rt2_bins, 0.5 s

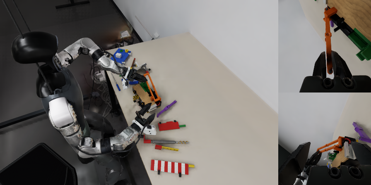R 360 -147 108, 90 42 14, 22 -14 -97, 81. L 402 21 132, 78 -50 -38, -3 57 -82, 10. Camera 117 -545 792, 26 58 -77, 92 -40 0

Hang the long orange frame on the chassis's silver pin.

0 128 128 128 128 128 128 0 128 134 115 97 125 129 255
